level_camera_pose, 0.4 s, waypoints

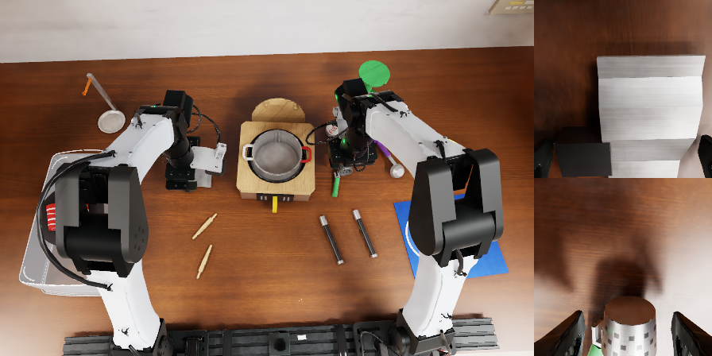R 191 767 339, -1 100 2, 99 0 11, 55. L -195 780 319, 0 100 -1, 0 -1 -100, 88. Camera 796, 0 93 36, 100 0 0
R548692335499600502599500511055 L451695330500600499500499400088

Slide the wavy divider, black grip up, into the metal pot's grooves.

R548694334500600500599500510056 L451695330500600500500500400088
